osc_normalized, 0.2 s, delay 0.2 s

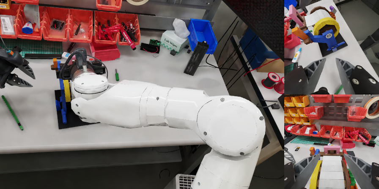R 552 94 230, 83 26 -50, 30 -95 0, 65. L 515 252 159, 7 -57 -82, -98 12 -17, 26. Camera -15 -8 858, 60 -15 -79, 0 -98 18

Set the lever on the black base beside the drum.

[0.000, 0.000, 0.000, 0.000, 0.000, 0.000, -0.55, -0.064, 0.035, -0.082, 0.178, -0.056, -0.137, 0.39]
